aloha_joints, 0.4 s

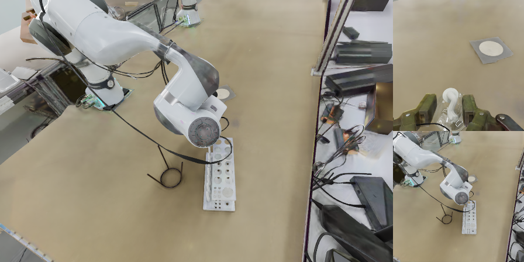R joints -37 52 23 -76 14 87 -139, 567 -55 91, -39 66 -64, 86 51 -1, 36. Camera 841 -532 641, -35 56 -75, 90 41 -12
[-0.637, 0.902, 0.408, -1.327, 0.248, 1.517, -2.420, 0.57]

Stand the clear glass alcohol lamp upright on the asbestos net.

[-0.640, 0.892, 0.412, -1.350, 0.250, 1.533, -2.423, 0.00]
